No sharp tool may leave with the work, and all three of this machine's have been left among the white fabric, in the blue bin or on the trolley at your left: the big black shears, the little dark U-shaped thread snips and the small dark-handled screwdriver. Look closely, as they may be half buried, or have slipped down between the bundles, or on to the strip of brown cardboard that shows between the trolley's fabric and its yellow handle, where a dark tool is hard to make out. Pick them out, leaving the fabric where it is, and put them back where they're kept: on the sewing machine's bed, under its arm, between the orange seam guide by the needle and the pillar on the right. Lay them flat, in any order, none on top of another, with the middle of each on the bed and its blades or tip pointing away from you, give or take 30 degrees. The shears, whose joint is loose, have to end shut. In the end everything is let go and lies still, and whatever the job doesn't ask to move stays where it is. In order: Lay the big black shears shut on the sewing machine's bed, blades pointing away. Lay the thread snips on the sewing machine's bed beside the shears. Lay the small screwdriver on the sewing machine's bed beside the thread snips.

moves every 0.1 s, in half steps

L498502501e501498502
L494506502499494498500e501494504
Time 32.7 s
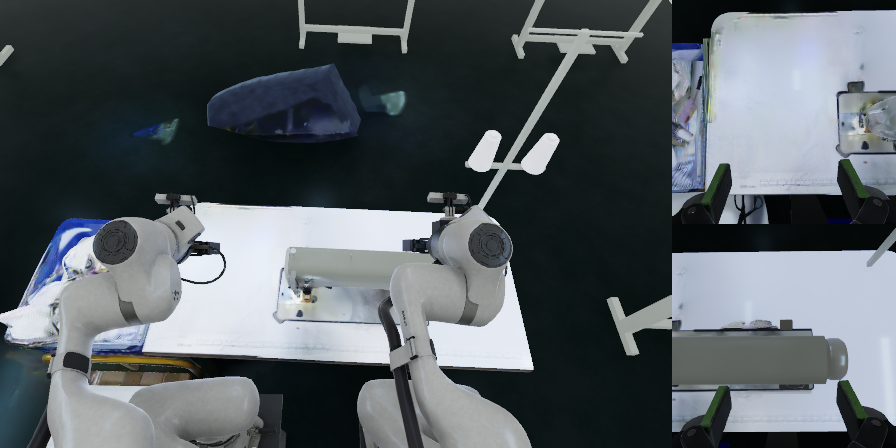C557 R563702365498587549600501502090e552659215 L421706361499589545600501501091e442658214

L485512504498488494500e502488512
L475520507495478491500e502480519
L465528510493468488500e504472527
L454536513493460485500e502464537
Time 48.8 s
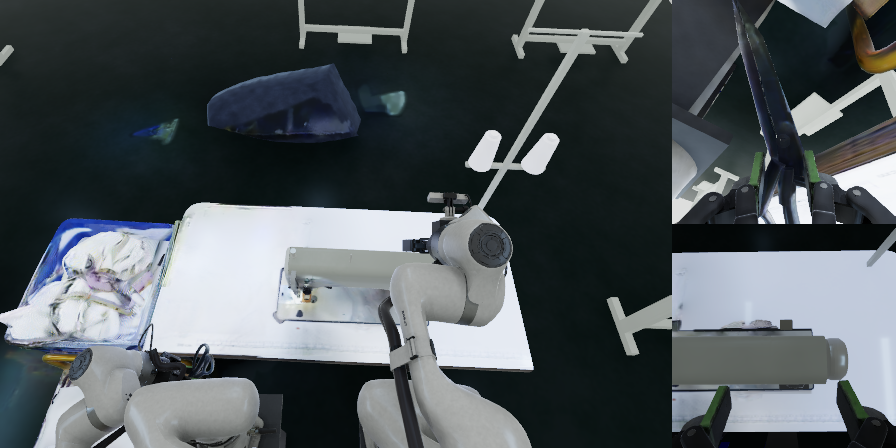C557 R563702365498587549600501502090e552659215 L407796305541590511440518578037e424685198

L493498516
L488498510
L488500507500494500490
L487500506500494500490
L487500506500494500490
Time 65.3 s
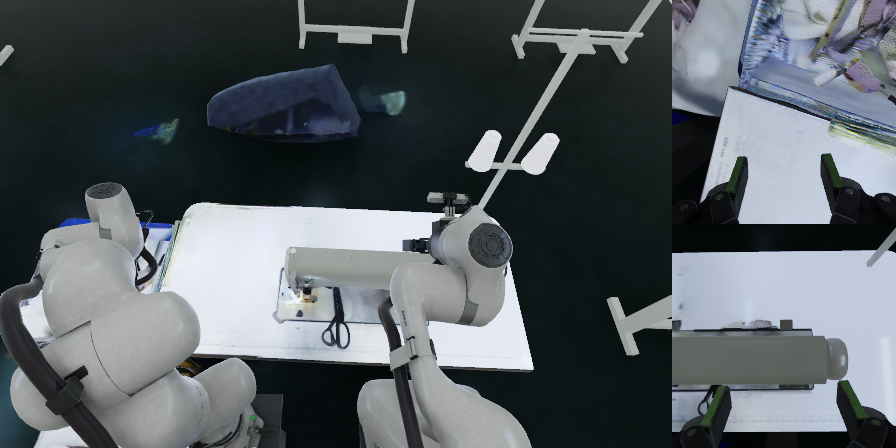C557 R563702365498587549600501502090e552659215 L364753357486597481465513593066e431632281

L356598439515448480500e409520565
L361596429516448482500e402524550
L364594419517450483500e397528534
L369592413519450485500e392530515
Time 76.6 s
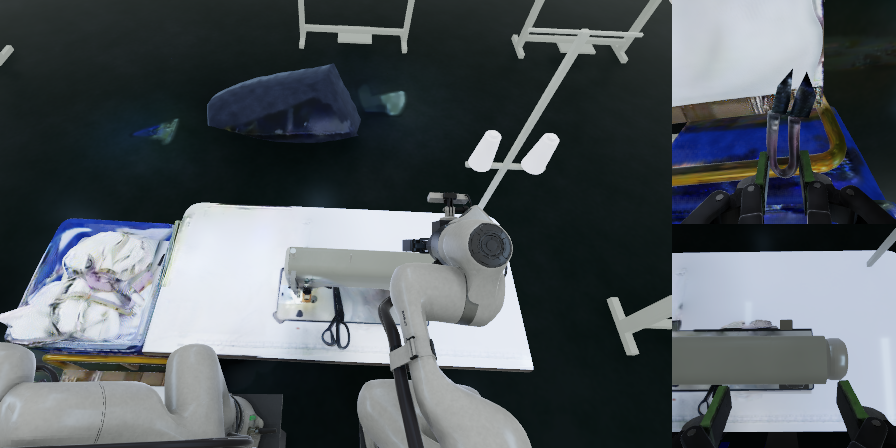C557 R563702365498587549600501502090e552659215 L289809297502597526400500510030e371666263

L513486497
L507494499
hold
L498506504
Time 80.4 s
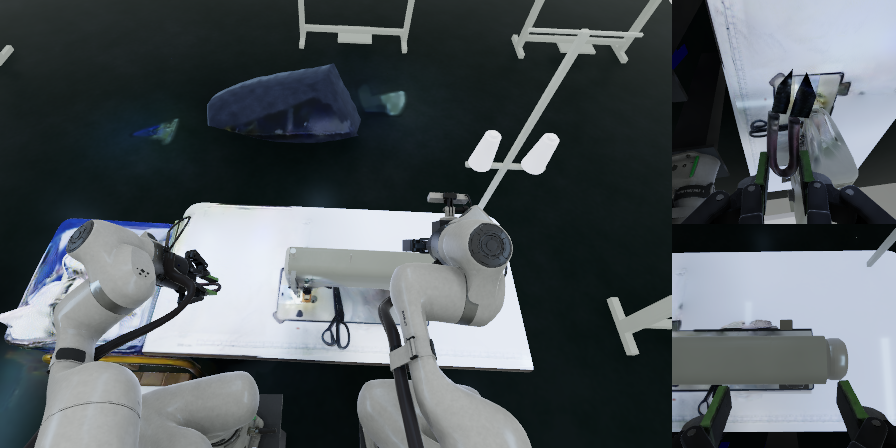C557 R563702365498587549600501502090e552659215 L434726343545589510500488599029e443649225

L662498408521554475490e418622369
L636500414518548478490e417614393
L608502424515540480490e425602416
L582504437512530486490e439586436
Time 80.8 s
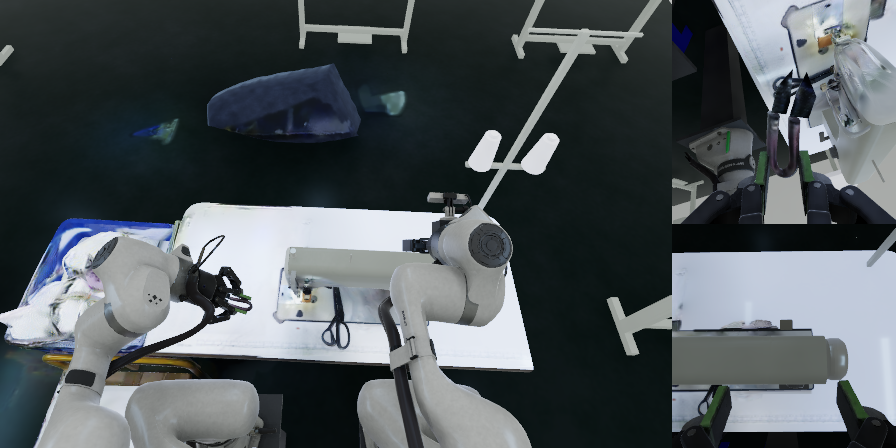C557 R563702365498587549600501502090e552659215 L454725332557582503524480595029e432661211

L553506455508520491490e455568454
L532506472506510495490e475548469
L516506485503504497490
L508508491
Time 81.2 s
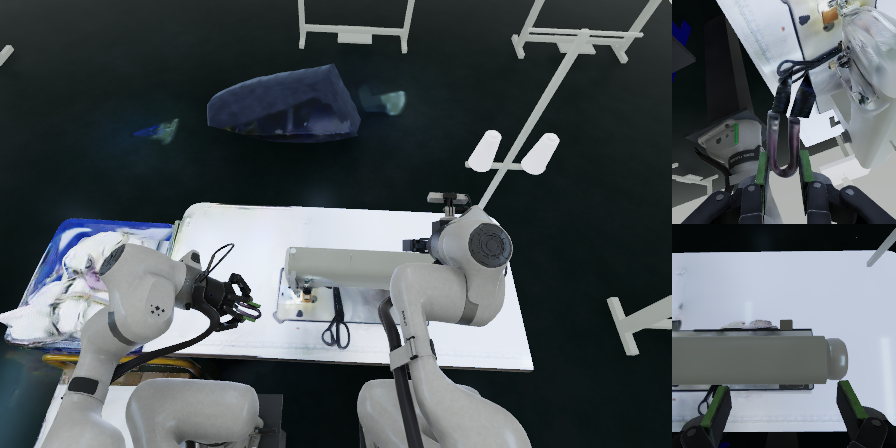C557 R563702365498587549600501502090e552659215 L459725328560580501529477593029e428666207

L505508493
L505508493
L503508495
L503506495
L502504496
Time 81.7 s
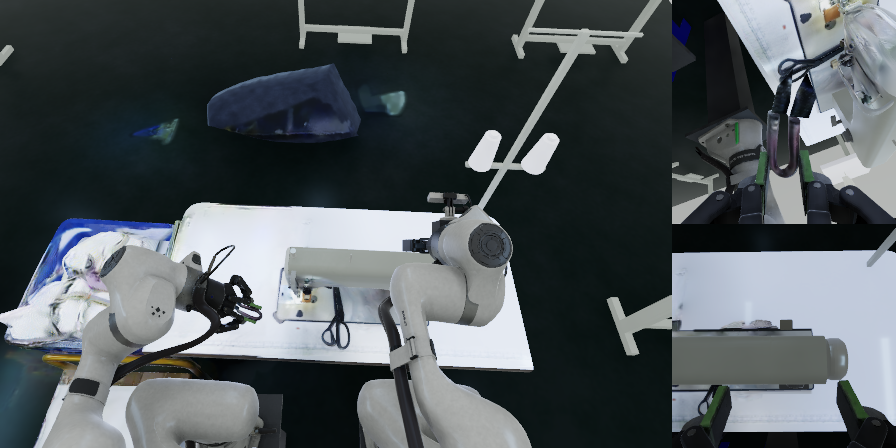C557 R563702365498587549600501502090e552659215 L459725327560580501530477593029e428667207

hold
hold
hold
L496502501
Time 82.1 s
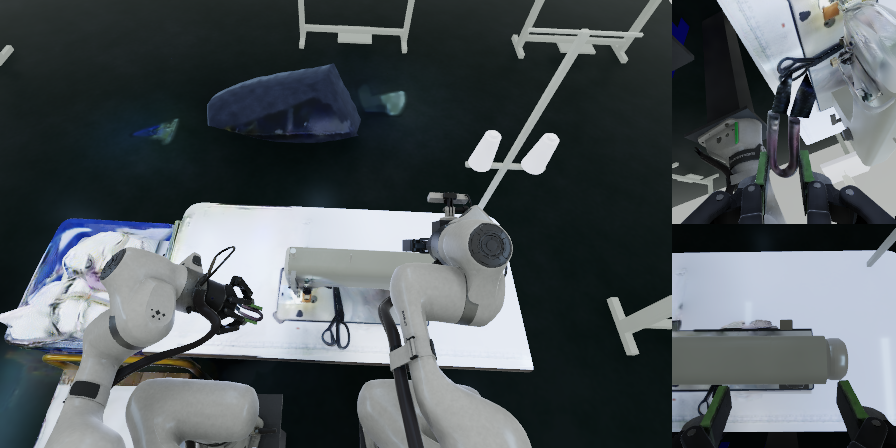C557 R563702365498587549600501502090e552659215 L460725327561579501529476592029e427668206

L496502501
L496502501
L497502503
hold
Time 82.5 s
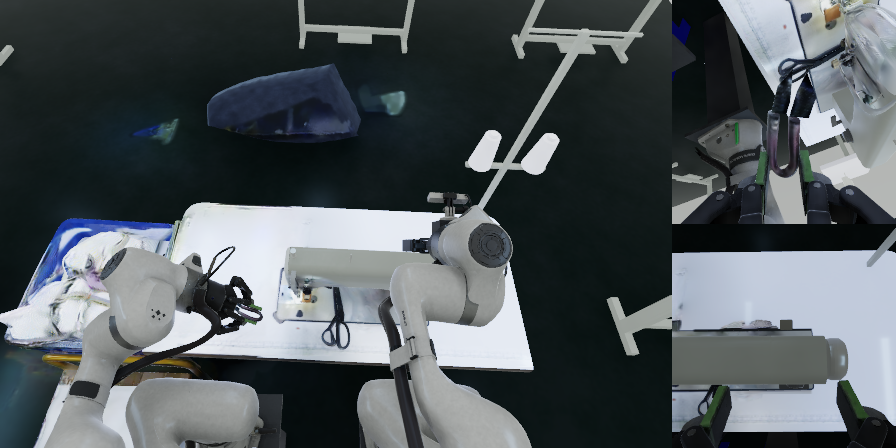C557 R563702365498587549600501502090e552659215 L459726327560580501529477593029e427668206

hold
hold
hold
L518516503500512510490
L538532503499524521490
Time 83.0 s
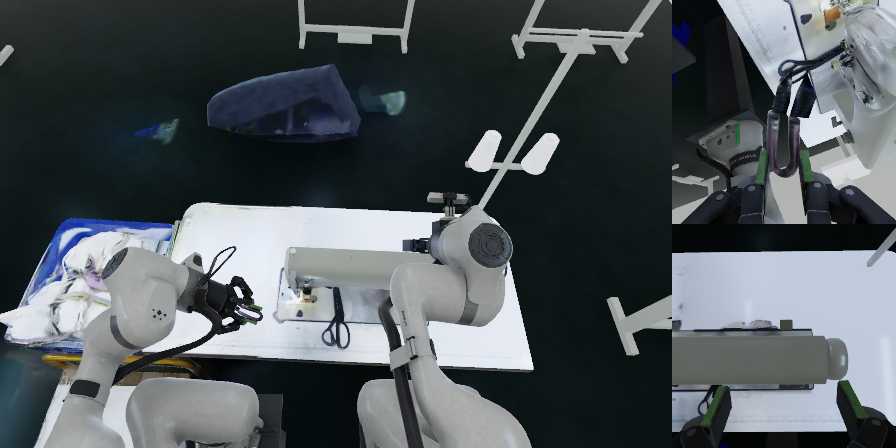C557 R563702365498587549600501502090e552659215 L460726327559581501531476592029e426668207

L557548501497536531490
L564558500496542537490
L565562502497542538490
L564564503498542540490
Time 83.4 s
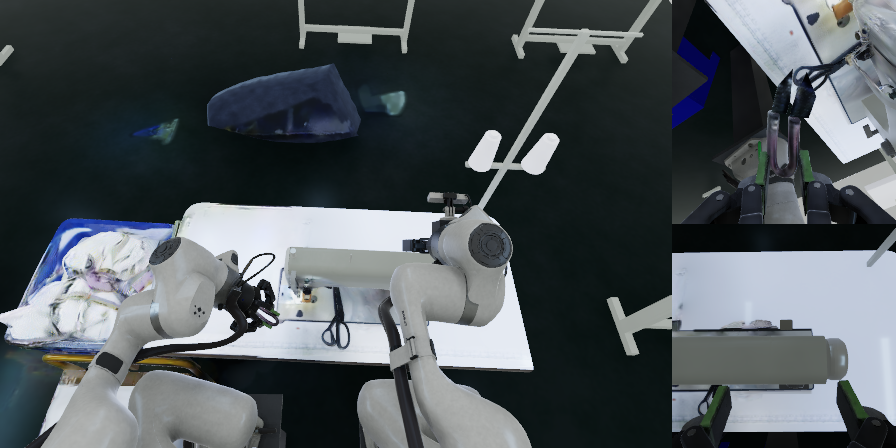C557 R563702365498587549600501502090e552659215 L470734327544590493552482584029e418661214

L562562501503542539490
L562558501504544537490
L564556503506544536490e533416592
L565558502508546535490e544418593
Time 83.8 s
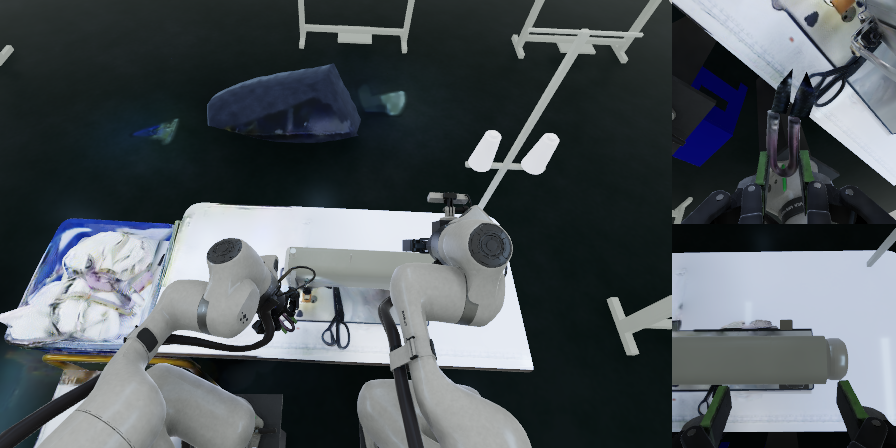C557 R563702365498587549600501502090e552659215 L479742326524597491570489570029e416652224

L568560502508546532490
L570564501508548529490
L574568500507550528490
L574570500507552528490
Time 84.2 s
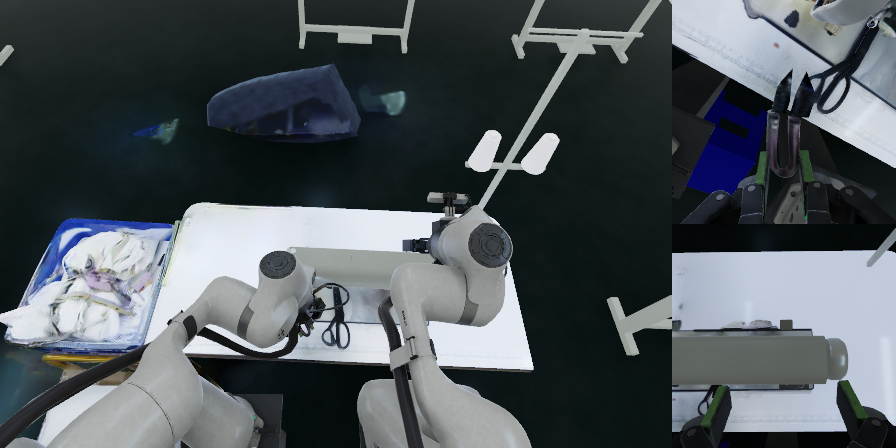C557 R563702365498587549600501502090e552659215 L489750326508600496585495552029e421643235

L574574500507552525490
L574578500505550522490
L574580500502548519490
L574582500498546517490
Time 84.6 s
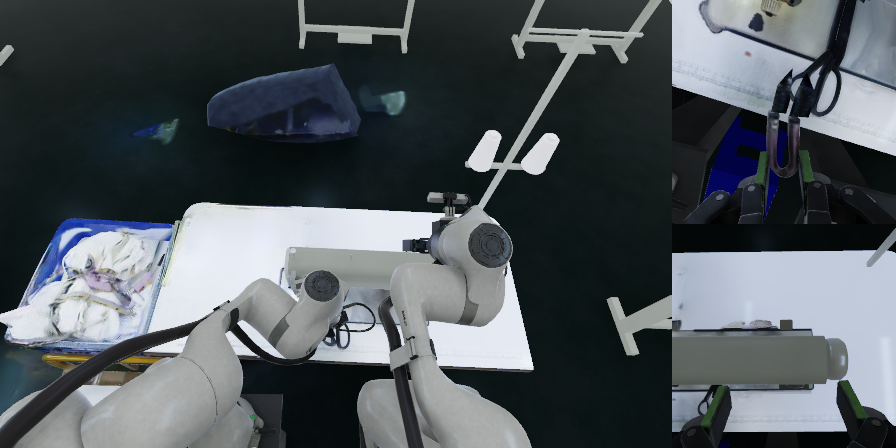C557 R563702365498587549600501502090e552659215 L500758326498600504595501531029e430636247

L574584500494544512490
L574586500492544509490
L574590500489542506490
L572590501488538504490
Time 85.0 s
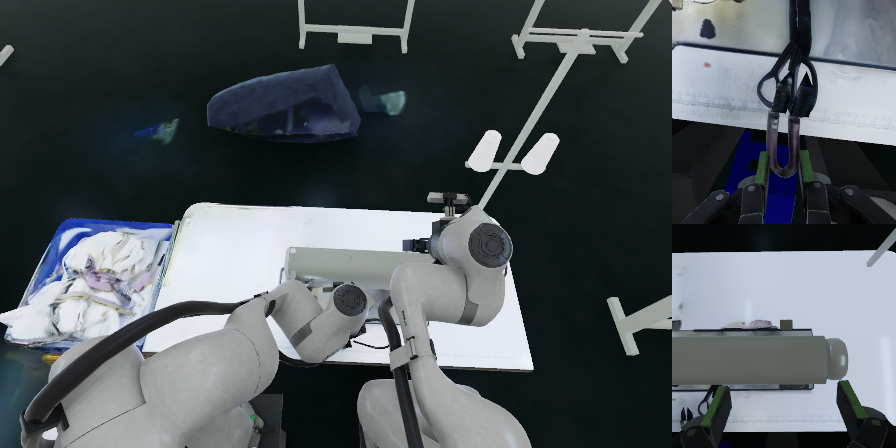C557 R563702365498587549600501502090e552659215 L511768326495600507599504511029e441633262

L572590504487536503490
L572590507487534500490
L573590511486532498490
L571592512485530497490
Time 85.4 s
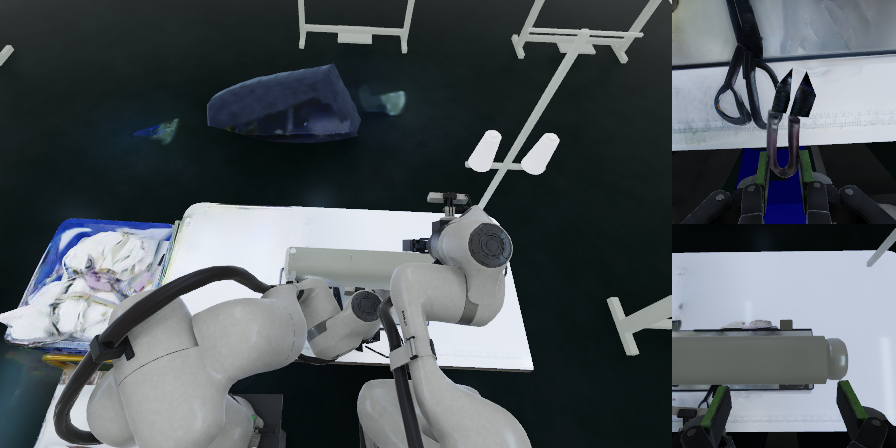C557 R563702365498587549600501502090e552659215 L522778327497600506600504493029e451633278

L565590514486526496490
L557586513486520496490
L543576512488514497490
L527568512489508499490
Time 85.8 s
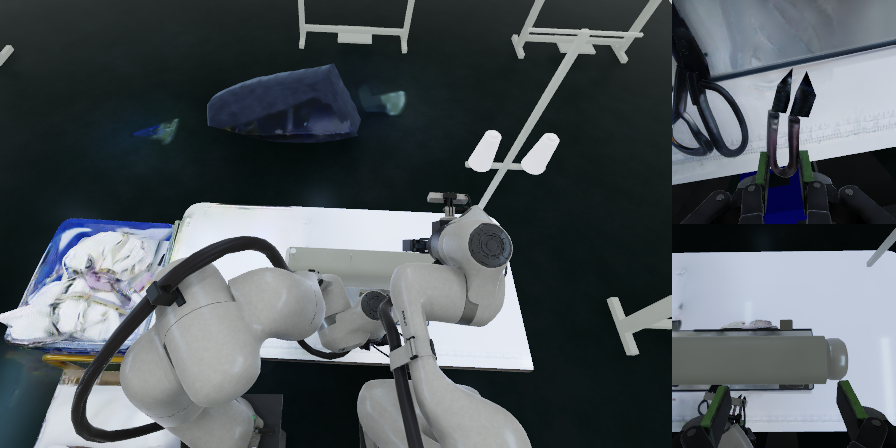C557 R563702365498587549600501502090e552659215 L530788329500600504598501482029e459637294

L516560510490504500490
L509552508493500501490
L507544505494500502490
L503540503
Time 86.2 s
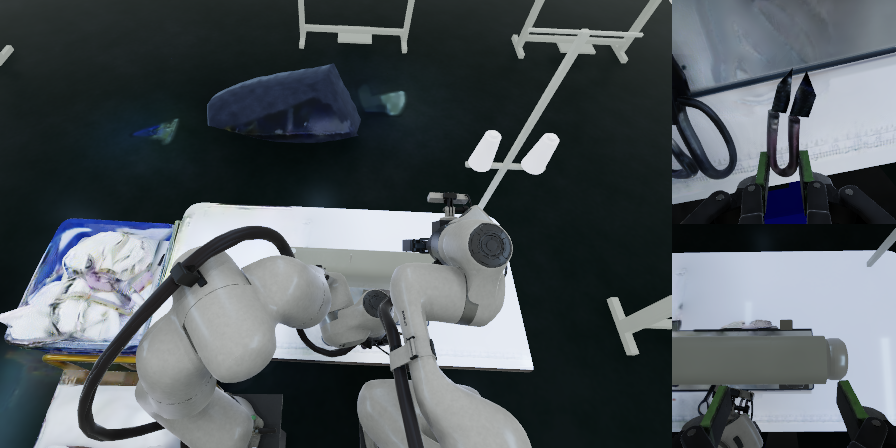C557 R563702365498587549600501502090e552659215 L532793330501600502598500480029e463640300

L501536502
L498534501
L497528500
L496522501
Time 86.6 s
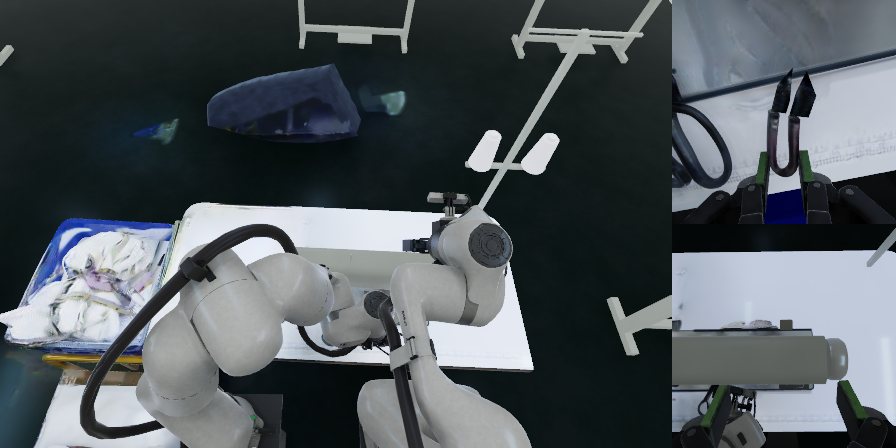C557 R563702365498587549600501502090e552659215 L532796330501600502598500480029e464642303

L496518501
L496516501
L494516499496498501516
L494516499496498501516
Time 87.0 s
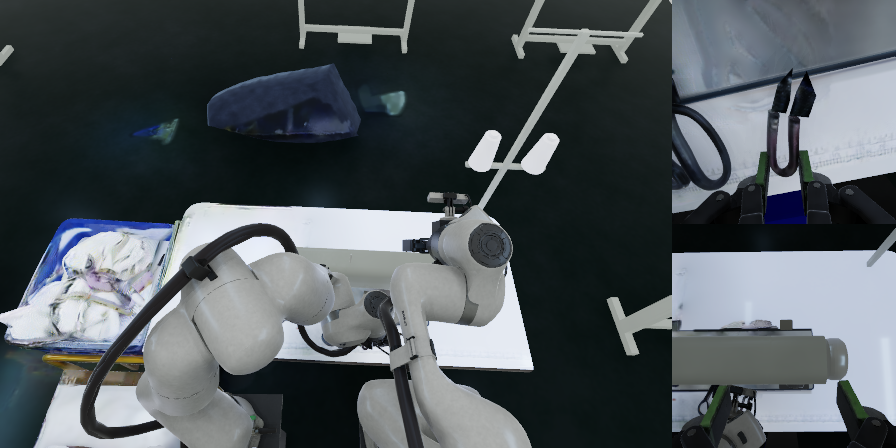C557 R563702365498587549600501502090e552659215 L532796331500600501598500480033e465642303

L494514499496498501516
L497510500497498500509
L498506501
hold
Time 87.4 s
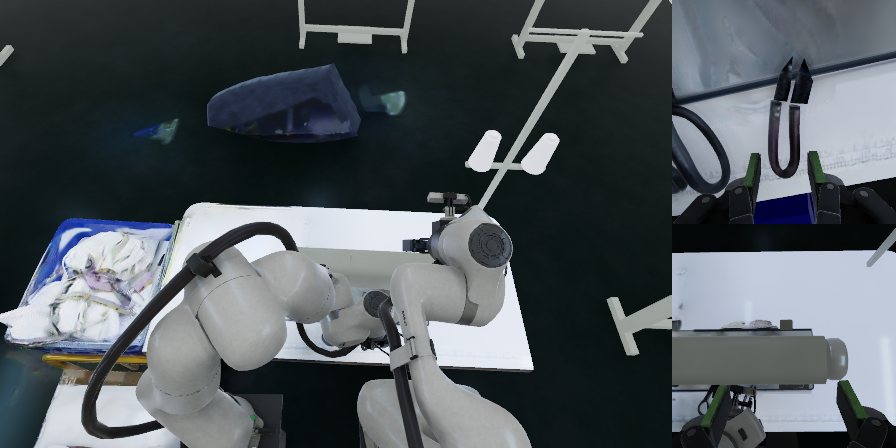C557 R563702365498587549600501502090e552659215 L532798330500600500598500481045e465643305

hold
hold
hold
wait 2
L501498502513502497500
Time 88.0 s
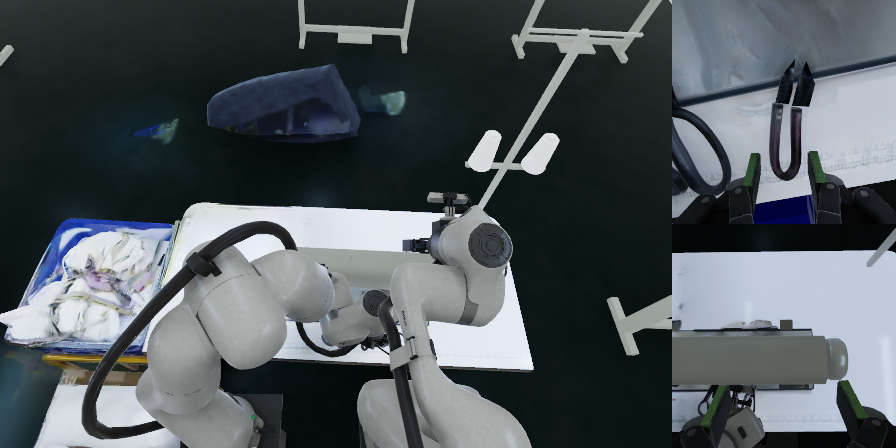C557 R563702365498587549600501502090e552659215 L532798331501600500598499481045e466643305

L501498504526504497500
L498498504536504494500
L497496497541502493500
L497490497542502492500
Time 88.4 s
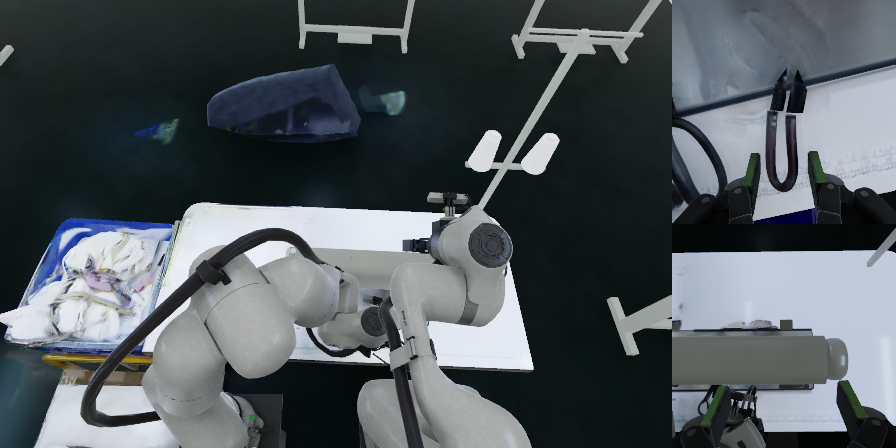C557 R563702365498587549600501502090e552659215 L533799332503599513598500478045e469644302

L500500500500500500500
L500500500
L498498488
L498500488
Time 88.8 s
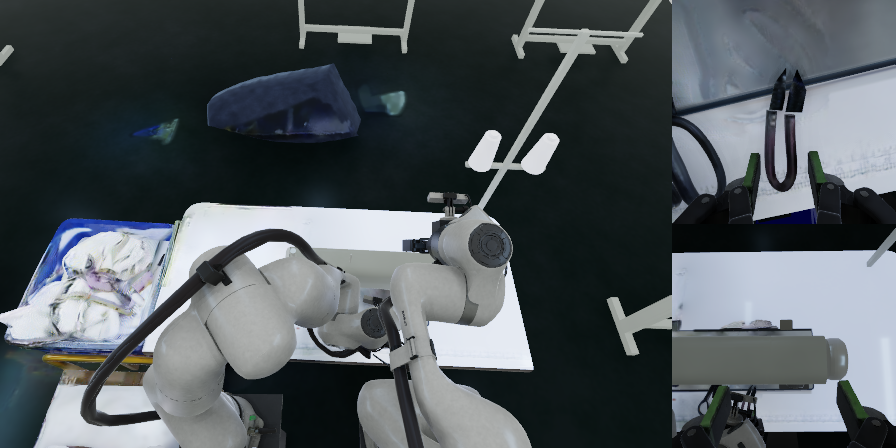C557 R563702365498587549600501502090e552659215 L533799332503599514598500479045e469644302

L498500488
L497500490
L495500491
L495500491
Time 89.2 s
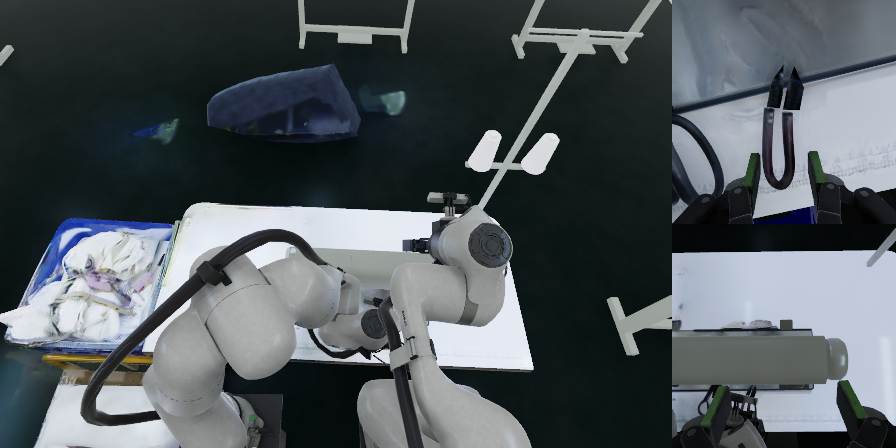C557 R563702365498587549600501502090e552659215 L533799332503599514598500479045e469644302

L495500494
L496498495
L496498495
L496498495
